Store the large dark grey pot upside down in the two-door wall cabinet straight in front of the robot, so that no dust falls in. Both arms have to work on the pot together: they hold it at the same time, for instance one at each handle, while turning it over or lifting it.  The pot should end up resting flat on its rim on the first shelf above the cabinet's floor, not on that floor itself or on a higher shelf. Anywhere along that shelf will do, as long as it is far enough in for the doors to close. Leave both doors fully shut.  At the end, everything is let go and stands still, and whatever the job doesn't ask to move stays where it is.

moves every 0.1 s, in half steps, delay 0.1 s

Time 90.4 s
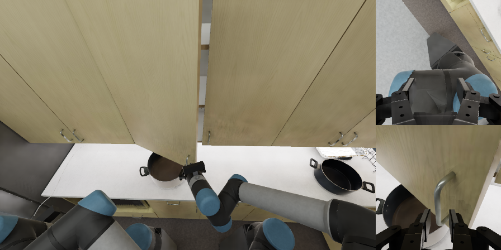C546 R495680348477559577596499529024 L403662268511599505564489576050

R547518499481478482500
R547520499481476482500
R543520501482478484500
R543520501482476484476
R543520501481474485476
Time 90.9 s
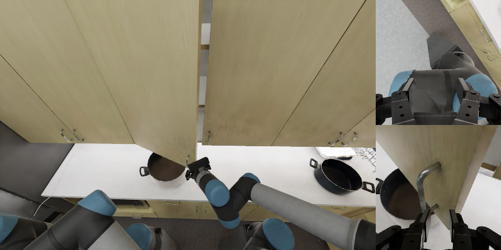C546 R502682348474568569591493541024 L403662268511599505564489576050

R544522502479472484476
R537518501482476487490
R537518507482474487491
R537518510484472488500
R539520514482468487500
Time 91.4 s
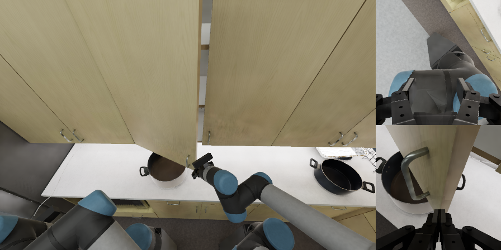C546 R507685348471576558584491553001 L403662268511599505564489576050

R539518519484464488500
R538514524483462489499
R537512528483462489499
R533510533483460492499
R530510535484458494499
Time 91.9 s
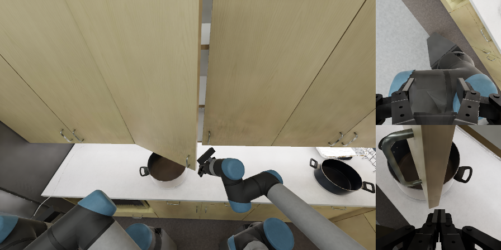C546 R513687351467582546572491569001 L403662268511599505564489576050

R526508534487460496499
R523508537487456499499
R519508539486454503499
R516508536487458505499
R509506538488456508499
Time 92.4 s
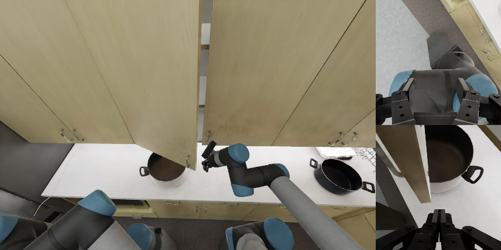C546 R516689356459586531554495584001 L403662268511599505564489576050

R505506539488456510499
R502504534489462509499
R495504536489460512499
R489504536489458515499
R487504532491462516499
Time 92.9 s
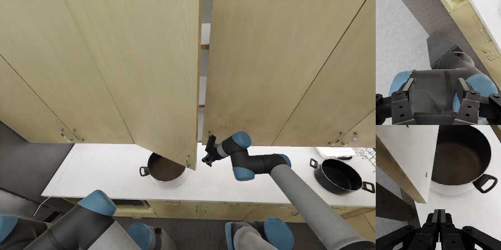C546 R517690362450585516534503594001 L403662268511599505564489576050

R477502528491464516499
R471502525491466519499
R464502521490466520499
R471502517492474517499
R468500511492476515499
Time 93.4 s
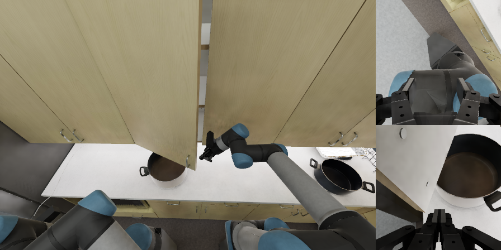C546 R513690366441581501515509598001 L403662268511599505564489576050

R464500507492478515499
R461500505492480515499
R455500502492478515499
R456500501492480515499
R455500496494482513499
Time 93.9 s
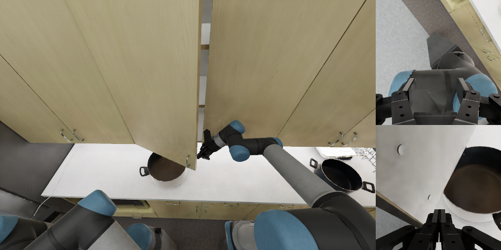C546 R507690367435576491502513599001 L403662268511599505564489576050

R453500492495484512499
R453500489495486512499
R451498485493486510499
R451498485493486510499
R451498485493486510499
